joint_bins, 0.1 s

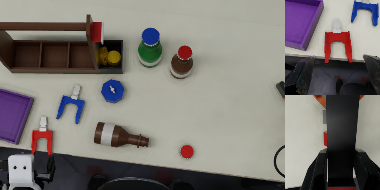R joints -11 -79 -6 8 92 75 -16, 233 -354 65, 33 -6 -94, -18 -98 0, 29. L joints 44 17 26 -50 -26 38 -13, 148 253 43, 78 7 -62, 10 -100 0, 64. Camera 80 3 967, 25 3 -97, 11 -99 0

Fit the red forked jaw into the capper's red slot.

127 119 121 129 142 138 124 0 109 129 119 142 135 130 135 200
